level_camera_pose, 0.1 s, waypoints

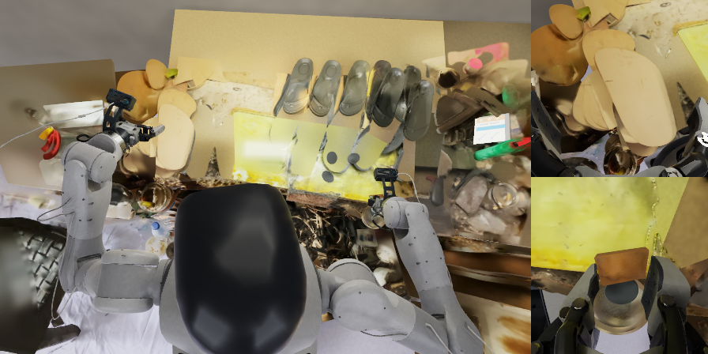R 400 1113 266, 3 91 41, 100 0 -6, 44. L -358 873 455, 26 57 78, 94 4 -34, 126. Camera 1132, 0 95 30, 100 0 0
R600778316503591541600500494044 L411718364526557578594504466126

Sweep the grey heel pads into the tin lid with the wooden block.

R601778314503591542600500494028
